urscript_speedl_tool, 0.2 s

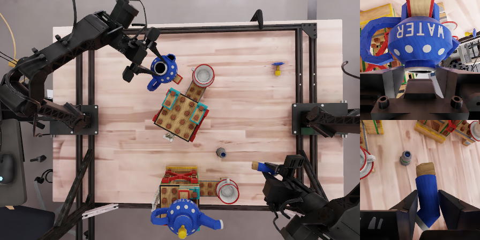R 237 639 -152, -38 86 34, 17 -30 94, 26. L -106 674 178, 75 51 -43, 59 -20 79, 46. Camera 850, -5 100 0, 100 5 0

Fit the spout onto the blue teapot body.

speedl(in_tool([0.166, 0.063, 0.038, 0.40, -0.29, -1.03]), a=5) # right
rq_move(226) # right
speedl(in_tool([-0.015, -0.006, 0.012, 0.12, -0.03, 0.14]), a=5) # left
rq_move(158) # left
